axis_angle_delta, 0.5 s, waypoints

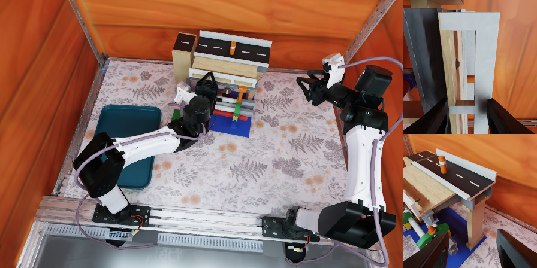R 391 -266 369, 76 58 -29, 61 -79 0, 44. L 411 25 308, 99 -11 2, -2 0 100, 36. Camera -135 19 940, 47 2 -88, 8 -100 2

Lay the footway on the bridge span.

right position: 0.9 1.0 0.1; rotation: -0.25 0.80 0.54 0.4; gripper: 4.5
left position: -0.9 0.0 0.2; rotation: -0.21 -0.55 -0.81 0.6; gripper: 5.8
